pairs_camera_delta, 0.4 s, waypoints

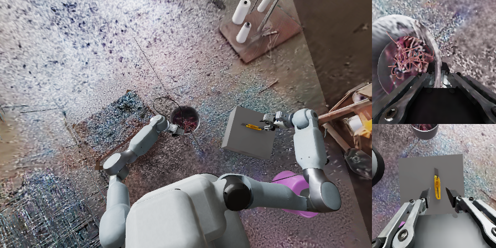R 468 3 1130, -33 9 94, 29 -94 20, 42. L -26 73 1352, 46 26 85, -31 94 -12, 9. Camera 1418, 0 -20 -98

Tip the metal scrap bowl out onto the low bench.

R: position x=+0 y=+0 z=+0 rotation rx=+0.0 ry=+0.0 rz=-0.1 grip=+1 | L: position x=+3 y=-9 z=-13 rotation rx=+0.8 ry=+0.8 rz=-0.2 grip=-9
